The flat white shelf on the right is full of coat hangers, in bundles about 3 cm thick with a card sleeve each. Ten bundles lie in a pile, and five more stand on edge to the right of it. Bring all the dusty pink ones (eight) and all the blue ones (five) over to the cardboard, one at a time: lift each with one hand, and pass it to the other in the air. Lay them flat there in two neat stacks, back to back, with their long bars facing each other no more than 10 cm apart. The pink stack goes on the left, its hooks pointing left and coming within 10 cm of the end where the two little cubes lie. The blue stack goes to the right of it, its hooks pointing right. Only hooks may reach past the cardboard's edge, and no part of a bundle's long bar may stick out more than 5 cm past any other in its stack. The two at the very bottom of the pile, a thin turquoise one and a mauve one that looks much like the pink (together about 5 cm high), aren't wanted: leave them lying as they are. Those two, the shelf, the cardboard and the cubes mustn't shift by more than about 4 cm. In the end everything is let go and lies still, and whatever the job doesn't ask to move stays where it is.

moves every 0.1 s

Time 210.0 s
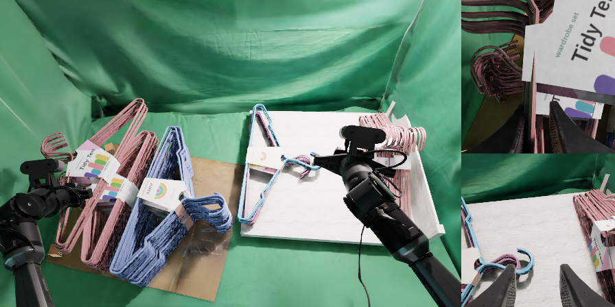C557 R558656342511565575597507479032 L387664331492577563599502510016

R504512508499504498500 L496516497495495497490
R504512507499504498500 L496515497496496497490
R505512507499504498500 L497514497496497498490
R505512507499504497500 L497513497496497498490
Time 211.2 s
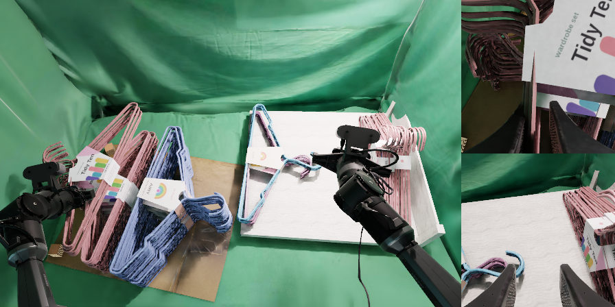C557 R560661345518565574596503473032 L387669331492581559598497518016

L498503498
L499502499
hold
hold
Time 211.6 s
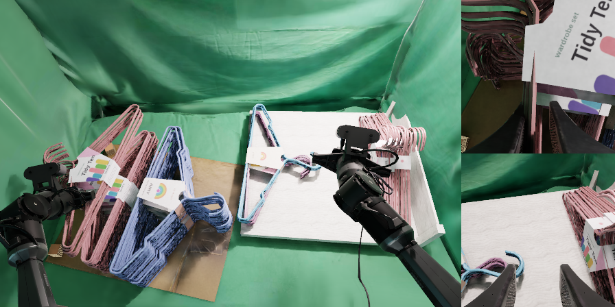C557 R560661345518565574596503473032 L386670330492581558598498517016

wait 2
R514499500500498500500 L500513499
R527499500500496500500 L500526498
R537498500501494500500 L501531498499500499490
R538494500502492501500 L502529499
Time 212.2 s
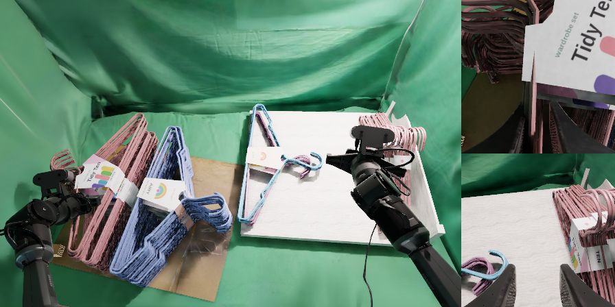C557 R570663345518567572597502475032 L387678329492582556599499516016

R531492500503492501500 L501520501
R530493502503492501500 L500515501
R533494503503492501500 L500511501
R526493503504493501500 L500508501
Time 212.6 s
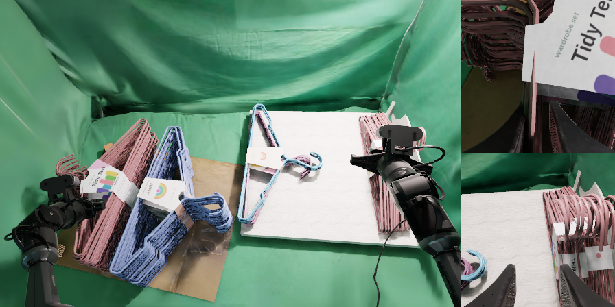C557 R583663345513568572598502481032 L387684329492582557599499516016

R527494506504493501500 L500504501
R530495509505492501500
R522494508505494500500
R520499513504496500500
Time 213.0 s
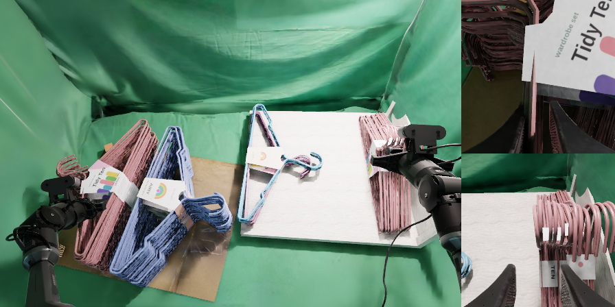C557 R592664346507567574599503487032 L387685329492582557599499516016

R522503518504498501500
R523507524504498500500 L501499500500500499526
R518507528505499500500 L501500500500500500526
R510507529505500500500 L501501499500500500519
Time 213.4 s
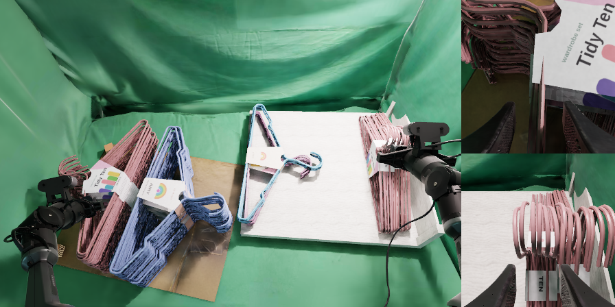C557 R598670353505568573599503490032 L386683330491580559598498518039

R506507529505501500500 L504504498
R505505527505501500500 L505500495497502499500
R504504525505501500500 L505495492496502499500
R503502523505500500500 L506483488497502499500
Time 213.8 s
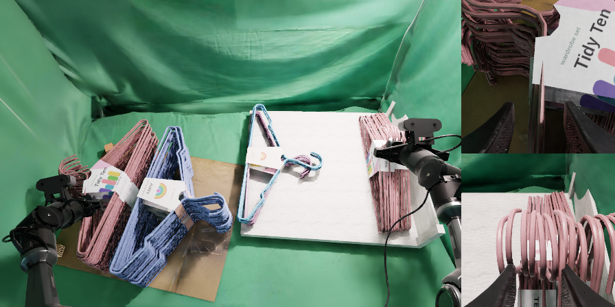C557 R600676360505568573599503490032 L386681330491580560598497518040

R502501521505500501500 L506475484496502499500
R501496515504500500500 L505475486497506504500
R501492510504501500500 L503478489499510508500
R501490507505501500500 L507480492500515512500
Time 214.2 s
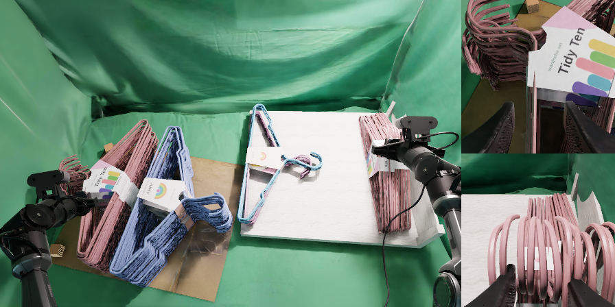C557 R600678363505568573599504490032 L388671328491578563599501512040

R500490505504501500500 L513478493501519514500
R500490505504501500468 L522476494503521513500
R500491505504501500468 L528476494503521512500
R500492504503501500483 L535477494503522511500
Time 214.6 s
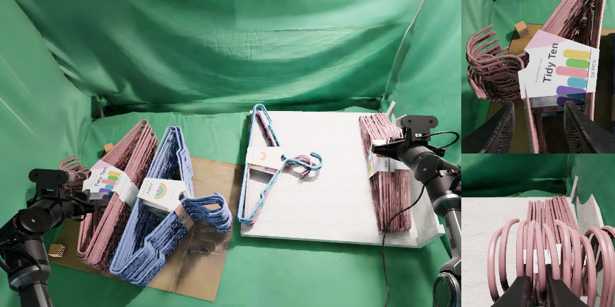C557 R600677363505567574599504490009 L392662327493572569599515495040

R500493503503501500492 L538479493503522510500
R499484503503500500492 L540480492504523510500
R498476503504500500492 L540480491504523510500
R495464502504500500492 L541481490504523511500
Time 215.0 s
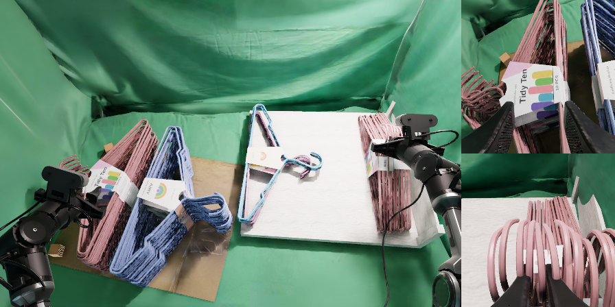C557 R600677364504567574599505490009 L403653325501566575593527475040

R492453500504500499492 L541482489504523511500
R491442499506498500492 L538484489504521510500
R490436497509497502492 L535486489504520509500
R492440496510496503492 L528491491502516507500
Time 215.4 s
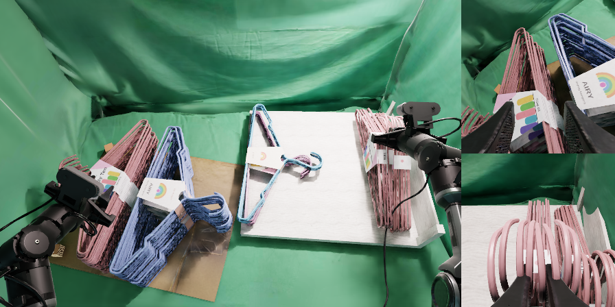C557 R596667365501568574599507492009 L416644323513559580581541457040

R484442490510494504492 L525492491502514507500
R477445486509492505492 L524493491502514506500
R471446482508490506492 L524492490502515507500
R478454485508492504492 L519496492500511505500
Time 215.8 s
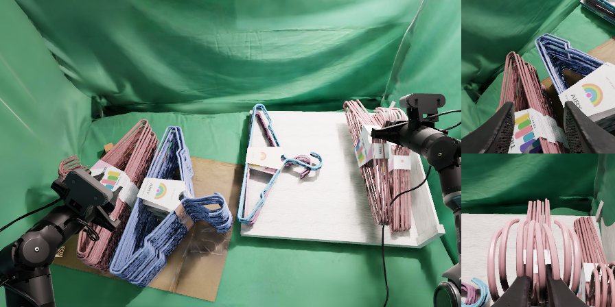C557 R589657362491565575599513501009 L423640321520555581571548449040

R475457483508492505492 L519497492501511505500
R470459481508490505492 L519496491501512506500
R464457477508488506492 L521494490502514508500
R470461481507491505492 L517497492501511506500
